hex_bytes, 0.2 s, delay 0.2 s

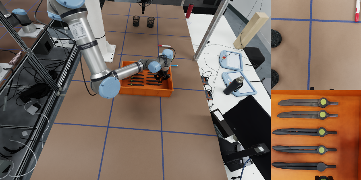R 242 941 736, 0 100 0, 100 0 -5, 20. L 102 733 1489, 0 100 -1, -7 -1 -100, 30. Camera 1009, 2 83 56, 100 -3 0

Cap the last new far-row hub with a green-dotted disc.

8327F58F6800800800FE8800800800800800800A77
